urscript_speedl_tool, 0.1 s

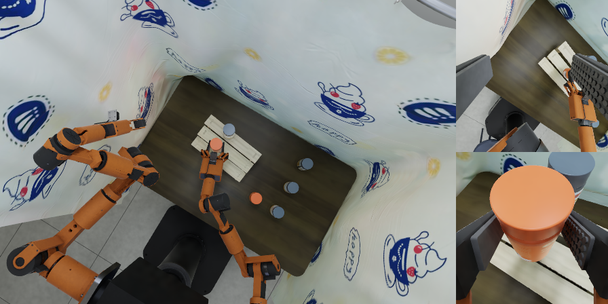R -51 1302 164, 10 65 76, 99 1 -14, 50. L -312 987 188, 14 95 28, 97 -18 15, 73. Camera 1520, 0 100 10, 100 0 0

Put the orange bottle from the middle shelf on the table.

speedl(in_tool([0.013, 0.104, 0.001, 0.00, 0.03, 0.11]), a=5) # right
rq_move(121) # right
speedl(in_tool([0.000, 0.000, 0.000, 0.00, 0.00, 0.00]), a=5) # left
rq_move(0) # left
